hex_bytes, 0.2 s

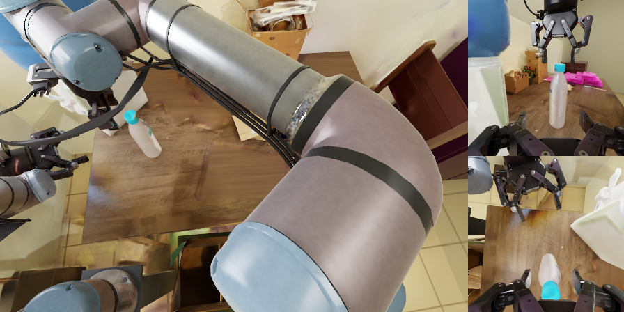R -285 515 341, 0 100 0, -21 0 98, 70. L -393 597 295, 83 25 51, 52 -1 -85, 88. Camera 747, 4 91 41, 100 -4 0

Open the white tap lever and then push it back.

7FF80069A80080080032E800800800800800800000
